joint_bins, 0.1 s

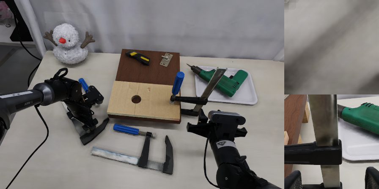R joints 25 86 -22 34 -39 -15, 356 -224 155, 91 3 -41, 2 -100 -3, 49. L joints -14 118 -69 0 47 30, 347 215 21, -2 1 -100, -69 -73 1, 86. Camera 90 -34 664, 53 6 -85, 11 -99 0

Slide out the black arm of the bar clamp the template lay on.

128 128 128 128 128 128 127 128 128 128 128 128 128 229
